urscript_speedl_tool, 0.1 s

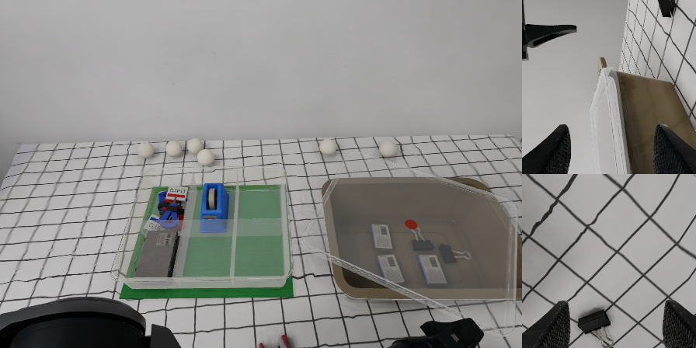R 500 419 191, 0 100 1, 74 0 -67, 50. L 231 438 126, 89 17 42, -16 98 -7, 44. Camera 546, -2 73 69, 100 3 0

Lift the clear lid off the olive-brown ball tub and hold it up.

speedl(in_tool([0.000, 0.000, 0.000, 0.00, 0.00, 0.00]), a=5) # right
rq_move(127) # right
speedl(in_tool([-0.002, -0.011, 0.098, 0.00, 0.00, 0.00]), a=5) # left
rq_move(142) # left
